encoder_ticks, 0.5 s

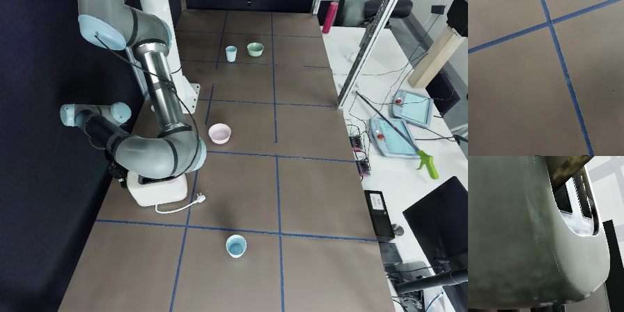R joints -55 -115 131 -128 87 149, -71 -676 115, 35 -77 -54, -8 -60 80, 0. L joints -88 -81 -100 -88 -133 15, 420 835 213, -5 7 -100, -29 -96 -5, 40. Camera 418 -1135 1015, -3 58 -82, 100 6 1
1419,740,3533,586,3038,3745,0,1045,1129,908,1044,538,2220,40

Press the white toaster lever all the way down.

1432,750,3516,596,3031,3733,0,1045,1129,908,1044,538,2220,40
